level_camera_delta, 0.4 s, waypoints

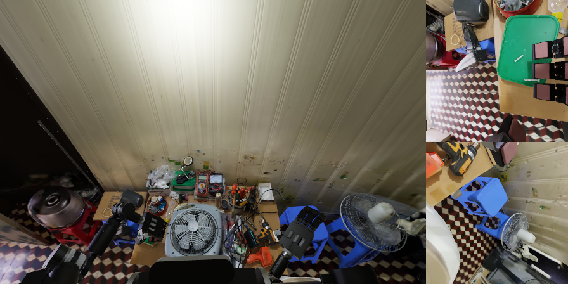R 414 1124 415, -5 37 93, 100 2 5, 117, tips -37 85 167, 68 210 227, 65 238 202, 64 257 170. L -433 1347 455, -6 63 -77, -27 -76 -60, 64, tips -25 -97 159, -19 -161 173, -25 -183 148, -27 -202 121. Camera 1521, -1 73 69, 100 1 0

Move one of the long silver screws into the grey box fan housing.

Rt500500500i500500500m499500500r500500500 L505495501503471486499t499500500i501499500m501499500
